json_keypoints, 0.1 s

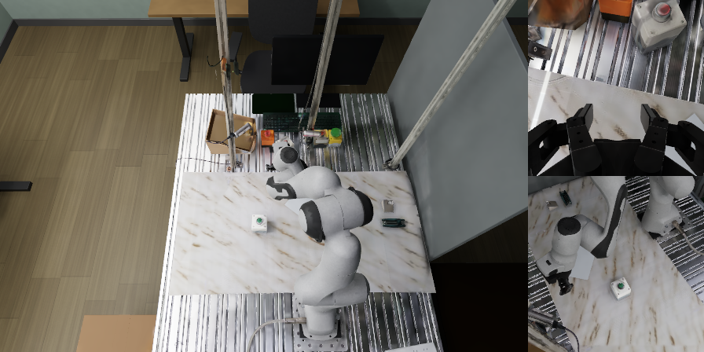R 591 164 152, 35 8 -93, 21 -98 -1, 55. Camera -189 232 1575, 46 0 -89, 0 -100 0
{"arm": {"points": [548.9, 154.5, 263.9, 582.9, 200.8, 152.1, 598.2, 127.6, 151.5]}}

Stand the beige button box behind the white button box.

{"arm": {"points": [578.8, 145.6, 263.5, 617.4, 189.6, 152.3, 628.4, 115.8, 152.0]}}
